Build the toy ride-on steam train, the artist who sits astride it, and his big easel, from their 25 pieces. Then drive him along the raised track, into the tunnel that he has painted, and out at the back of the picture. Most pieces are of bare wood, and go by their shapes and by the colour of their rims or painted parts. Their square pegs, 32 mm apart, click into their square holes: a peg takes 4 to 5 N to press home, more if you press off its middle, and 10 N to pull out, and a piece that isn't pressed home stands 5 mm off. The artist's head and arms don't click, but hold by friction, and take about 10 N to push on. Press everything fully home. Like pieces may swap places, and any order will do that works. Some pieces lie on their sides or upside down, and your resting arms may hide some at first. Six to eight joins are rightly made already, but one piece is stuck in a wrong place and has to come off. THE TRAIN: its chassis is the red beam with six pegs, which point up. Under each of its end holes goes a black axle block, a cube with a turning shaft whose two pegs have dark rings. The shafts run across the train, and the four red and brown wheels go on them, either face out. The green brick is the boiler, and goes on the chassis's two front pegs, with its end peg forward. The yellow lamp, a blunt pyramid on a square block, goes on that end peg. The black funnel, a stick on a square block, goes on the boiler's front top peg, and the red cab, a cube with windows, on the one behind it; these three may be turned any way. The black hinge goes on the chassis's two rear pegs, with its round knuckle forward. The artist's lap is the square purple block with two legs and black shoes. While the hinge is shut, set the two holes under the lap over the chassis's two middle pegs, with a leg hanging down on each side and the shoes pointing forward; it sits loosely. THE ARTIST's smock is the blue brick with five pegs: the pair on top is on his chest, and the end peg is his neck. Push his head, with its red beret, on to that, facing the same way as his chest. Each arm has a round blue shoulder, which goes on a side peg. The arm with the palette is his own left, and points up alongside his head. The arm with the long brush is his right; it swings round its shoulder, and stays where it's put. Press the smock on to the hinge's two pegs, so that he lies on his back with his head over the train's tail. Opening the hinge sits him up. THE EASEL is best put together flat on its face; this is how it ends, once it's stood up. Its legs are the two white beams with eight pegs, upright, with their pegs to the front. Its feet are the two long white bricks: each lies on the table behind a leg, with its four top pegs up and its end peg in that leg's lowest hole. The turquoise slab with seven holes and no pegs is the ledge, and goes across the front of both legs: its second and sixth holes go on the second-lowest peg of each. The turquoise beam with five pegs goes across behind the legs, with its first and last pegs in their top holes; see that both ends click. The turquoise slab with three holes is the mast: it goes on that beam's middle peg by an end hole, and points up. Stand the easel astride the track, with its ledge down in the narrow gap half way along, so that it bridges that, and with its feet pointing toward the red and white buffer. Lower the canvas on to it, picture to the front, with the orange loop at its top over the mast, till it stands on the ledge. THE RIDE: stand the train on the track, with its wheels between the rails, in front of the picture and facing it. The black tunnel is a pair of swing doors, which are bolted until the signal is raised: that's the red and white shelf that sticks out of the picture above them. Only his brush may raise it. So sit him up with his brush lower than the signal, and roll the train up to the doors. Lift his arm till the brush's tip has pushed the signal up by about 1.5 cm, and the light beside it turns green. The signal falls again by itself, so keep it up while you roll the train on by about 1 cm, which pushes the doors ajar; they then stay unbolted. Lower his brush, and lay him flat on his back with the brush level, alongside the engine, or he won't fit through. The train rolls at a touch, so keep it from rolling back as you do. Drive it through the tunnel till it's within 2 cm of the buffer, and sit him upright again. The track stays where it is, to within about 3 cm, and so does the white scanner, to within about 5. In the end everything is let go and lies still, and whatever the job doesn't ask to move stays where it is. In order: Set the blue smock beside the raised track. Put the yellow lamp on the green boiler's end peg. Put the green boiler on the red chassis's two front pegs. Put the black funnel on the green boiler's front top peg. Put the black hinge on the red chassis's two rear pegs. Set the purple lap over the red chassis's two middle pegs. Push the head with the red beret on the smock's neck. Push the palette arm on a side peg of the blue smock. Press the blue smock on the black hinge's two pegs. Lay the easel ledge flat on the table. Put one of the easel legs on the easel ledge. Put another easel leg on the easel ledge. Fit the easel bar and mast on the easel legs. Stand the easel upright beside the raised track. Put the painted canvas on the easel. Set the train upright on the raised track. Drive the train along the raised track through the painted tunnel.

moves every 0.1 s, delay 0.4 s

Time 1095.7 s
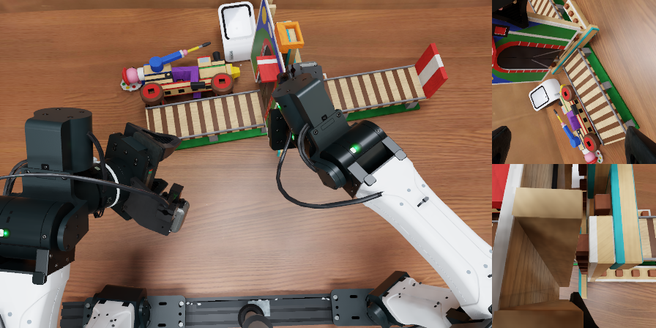C571 R518664330479574563598512517016 L472645299551570550467570436072

R507505503499504497490
R507505503499504497490
R507505503499504497490
R507504503499504497490
R508504503499504497490
R507504503499504497490
R507504503499504497490
R507504503500504497490
R507504503500503497490
R507504503499504497490
R507504503499504497490
R507504503499503497490
R507504503499504497490
R507504503499503497490
R507504503500504497490
R507504503500504497490
R507504503499504497490
R507504503499504497490
R507504503500503497490
R507504503500503497490
R507504503499504497490
R507504503499504497490
R507504503499503497490
R507504503500503497490
R506511504503503496490
R504519505506502495490
R506526504507501492490
R508525501507501491490
R508521500505500490490
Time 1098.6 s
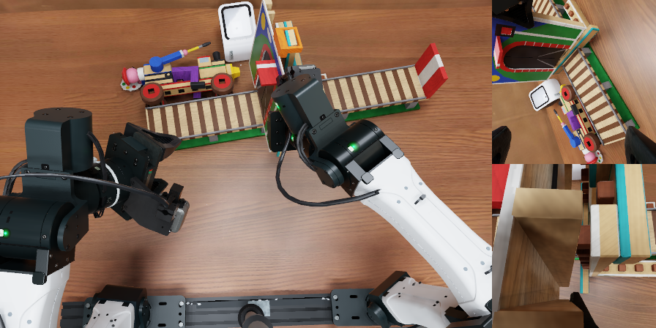C571 R517667330479576561598513517016 L472645299551570550467570436072

R510518499504500489490
R509518499503499490490
R507520498501499491490
R507515498501499492490
R506515497500499492490
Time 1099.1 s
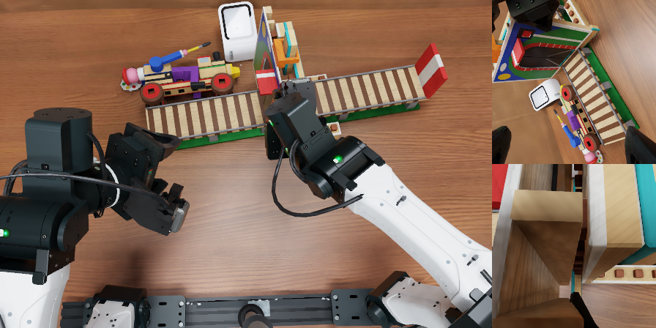C571 R518678331484573566598507516016 L472645299551570550467570436072

R505518496499498492490
R504521495498498493490
R504522494497497493490
R504521494496497493490
R504520494496497493490
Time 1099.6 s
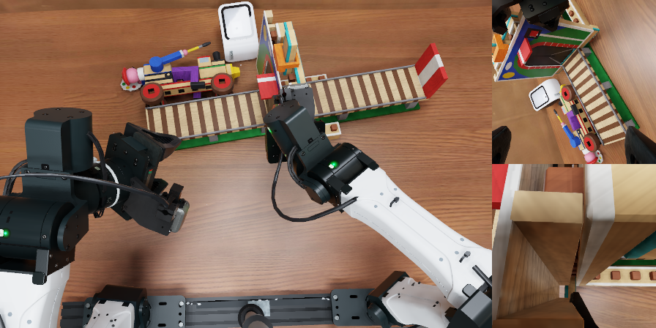C571 R519681332486572568599504516016 L472645299551570550467570436072

R503514496498498494490
R503508499500498495490
R503508499499498495490
R503509498499498495490
R503509498499498495490
R503509498499498495490
R503509498499498495490
R503509498499498495490
R503509498499498495490
R503509498499498495490
R502501497498498496490
R500493496497498498490
R497483496497498500490
R496475496496498502490
R497481496498498501490
R498489497500498500490
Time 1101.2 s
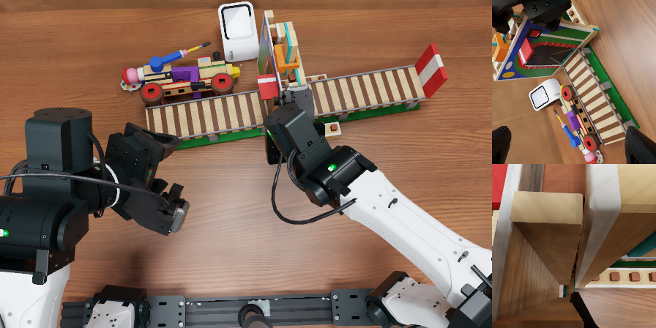C571 R519681332486571569599503516016 L472645299551570550467570436072

R499499498501498498490
R501508498501498496490
R501516495499498495490
R501523493497497495490
R501527492495497495490
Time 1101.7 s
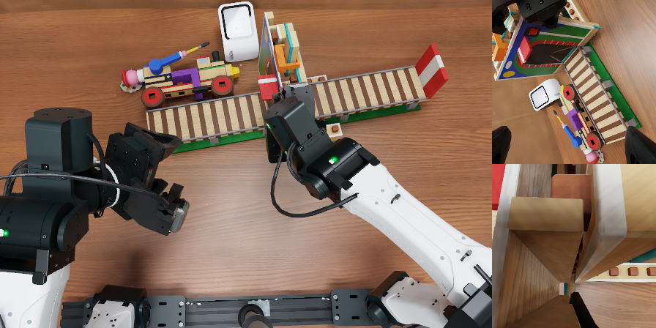C571 R519680331487575565599503516016 L472645299551570550467570436072

R501533489494496495490
R501533489493496495490
R501531489493496494490
R500531490492496494490
R499517497497498496490
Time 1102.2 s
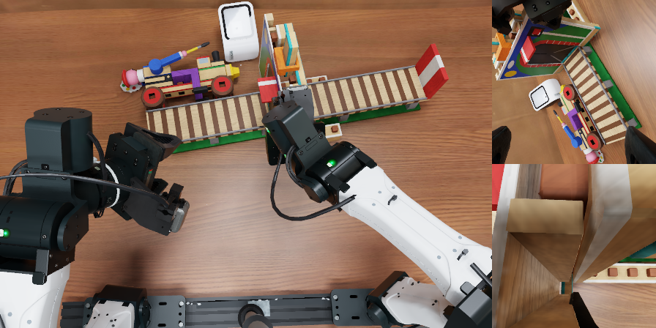C571 R520682331488574566599502517016 L472645299551570550467570436072

R499503503502499498490
R499505502502499497490
R499506502501499497490
R500506502501499497490
R499506502501499497490
R499506502501499497490
R499506502501499497490
R499506502501499497490
R499506502501499497490
R499506502501499497540
R499506502501499497540
R498503502502498498531
R493491503504497501505
R493489502503497502500
R493490501503497501500
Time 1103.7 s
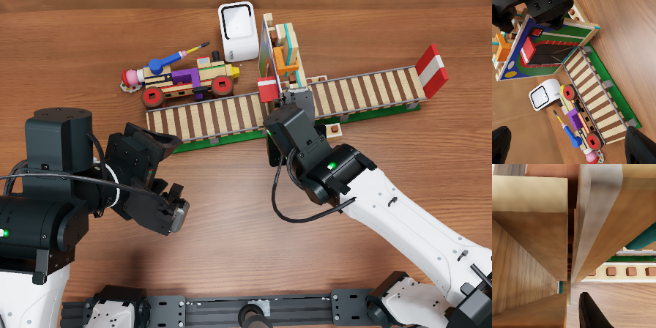C571 R521686330491576565599499515053 L472645299551570550467570436072

R493490501503497501500
R493490501503497501500
R493490501502497502500
R493490501502497502500
R492490501502496502500
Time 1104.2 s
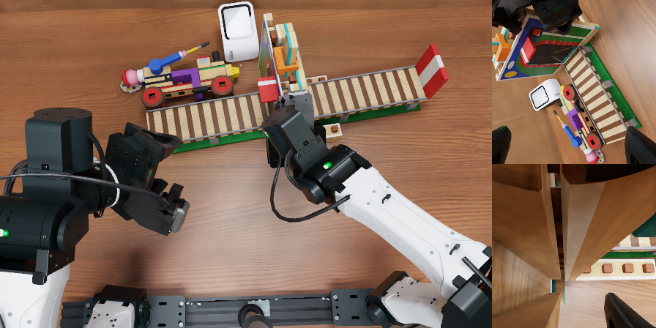C571 R521686331492575566599498514057 L472645299551570550467570436072

R492490500502496502500
R492490500502496502500
R492490500502496502500
R492490500502496502500
R492490500502496502500
R492490500502496502500
R493490501502497502500
R494490501502497502500
R494490501502498502500
R494490501502498502500
R495490502502498502500
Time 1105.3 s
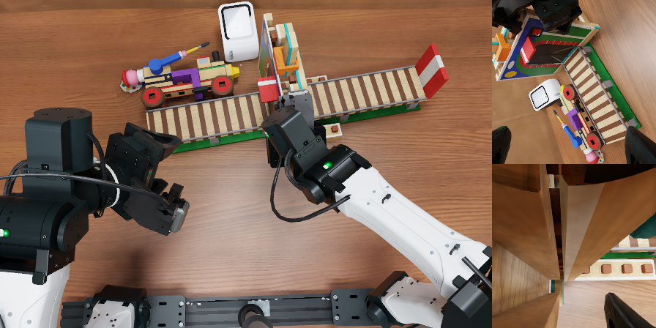C571 R521686331492575566599498515057 L472645299551570550467570436072

R495490502502498502500
R495490501502498502500
R495490502502498502500
R495490502502498502500
R495490502502498502500
R495490502502498502500
R495490502502498502500
R495490502502499502500
R496490502503499502500
R497491502502500502500
R497492501
R497493501
R497493501
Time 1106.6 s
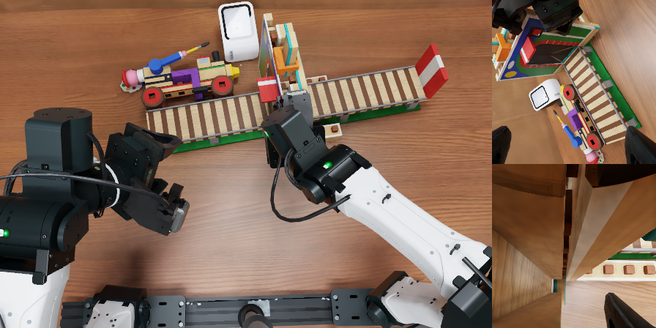C571 R521686331491575566599498516057 L472645299551570550467570436072

R498494501
R498494501
R498495500
R498495500
R498496500 L498500514496497500500
R498496500 L496500529492493500500
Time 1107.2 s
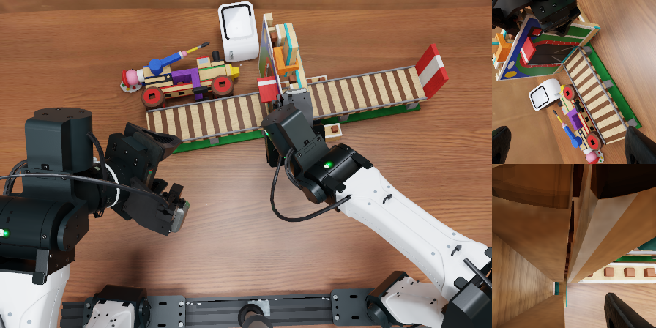C571 R520685331490574566599498517057 L472645299551570550467570436072

R498496500 L495497539490491500500
R498496500 L493503544487488501494
R498496500 L491506544487487501494
R498496500 L490502542489486501500
R498496500 L491500529493489501500
R499497500 L491505530493490502500
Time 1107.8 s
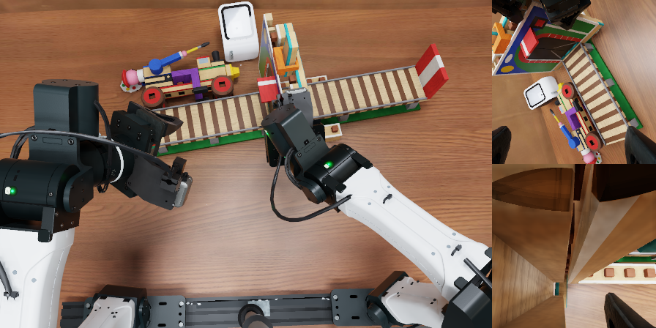C571 R520685331490574566599498517057 L472646310549575544470562427069

R499498499 L490508533492489502500
L490512541491488502500
L490512529492490502500
L490513528492490502500
L490512531493489502500
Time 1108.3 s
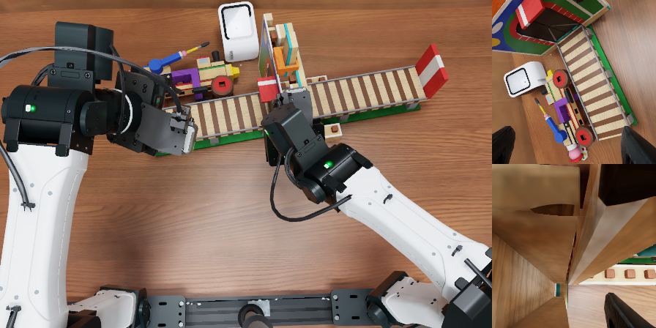C571 R520684331490574567599499517057 L471648324543581540479552418067

L490517538492488502500
L490516528492490502500
L489518526492490502500
L489518529493490502500
L489524535492489503500
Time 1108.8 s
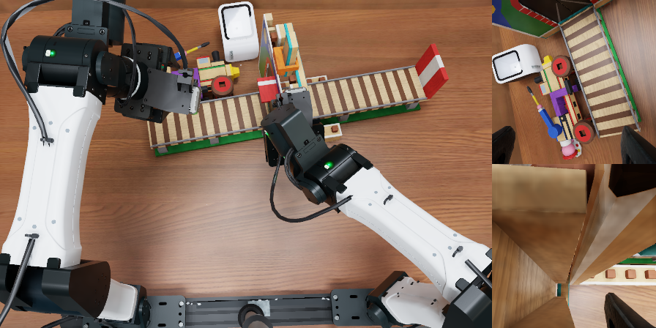C571 R520684331489574567599499517057 L469655338538586535487542410067

L490521525493491503500
L490524523493490503500
L489523525494490503500
L489529530493489503500
L489526522493491503500
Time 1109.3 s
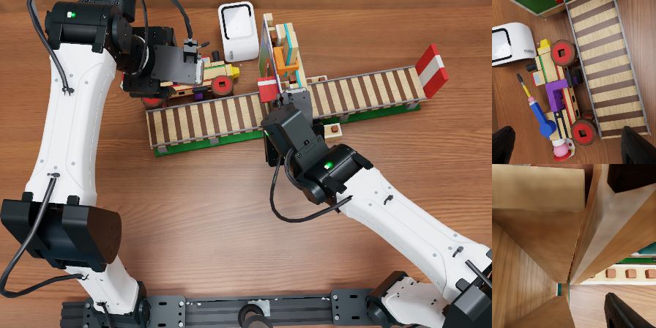C571 R520684331489574567599499517057 L467665349532590528495531405067

L488528520493491503500
L488527522494490504500
L488533525493489504500
L489529518493491503500
R502489492 L488531516493491504500
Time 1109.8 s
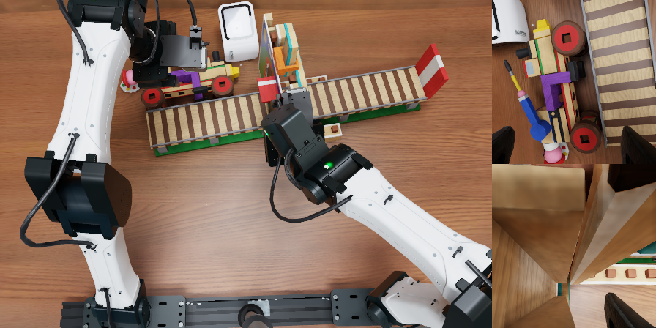C571 R520684331489574567599499517057 L466675357528593523503523403067

R503480484 L488531517494491504500
R503472483501500502500 L488533519494491504500
R502475489502501503500 L488532514493492504500
R502482490 L490529510494493503500
R502488489 L492523508496495503500
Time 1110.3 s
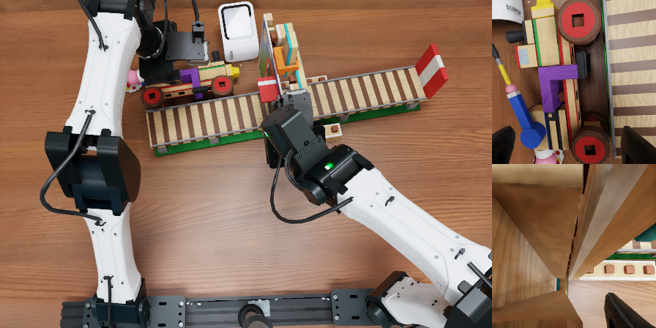C571 R521682328490575565598498518057 L464686365523596518512516402067

R502488490 L493519507497496502500
R502488493 L493518506497496502500
R502490495 L494517505497497502500
R502493496500502501500 L494515504497497502500
R502494497 L494514505498497502500
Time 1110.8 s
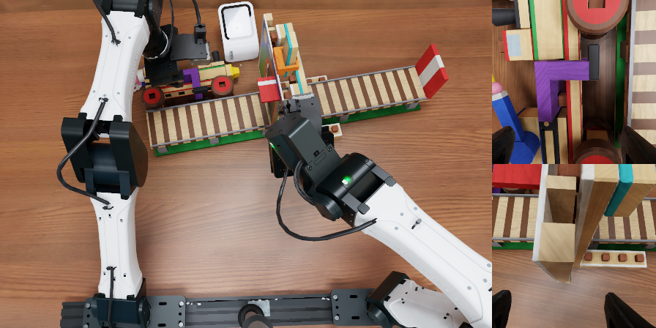C571 R521673322488574566598500518057 L463697368520597512517508402067

R502494497 L495513505498497502500
R502494496 L495514504498498502500
R501495497 L495513504498498502500
R501498499 L495510502498498502500
L495508503
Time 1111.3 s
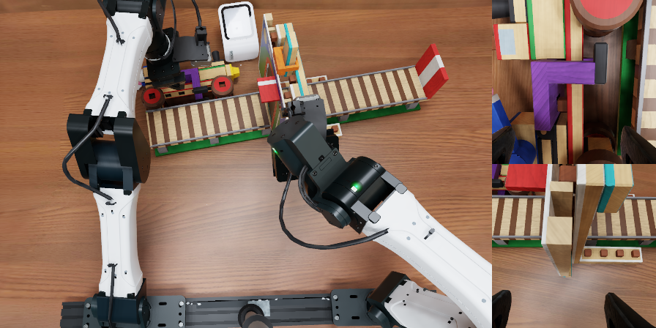C571 R522669319487574566599502517057 L463701369519598510519506402067

R501502501 L496506502
R501502501 L496505502
R501502501 L496506501
R501502501 L496506502
R501502501 L496506501
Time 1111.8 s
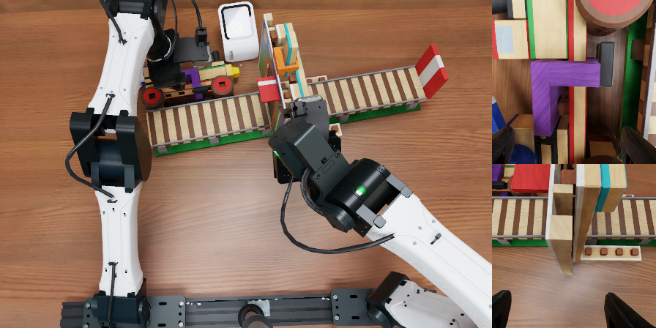C571 R522668318487574566599502517057 L462703370518598509520505402067

R501502501 L496506501
R501502500 L496506501
R500502500 L496506501
R500502500 L496506501
R500502500 L496506501
R500502500 L496507501
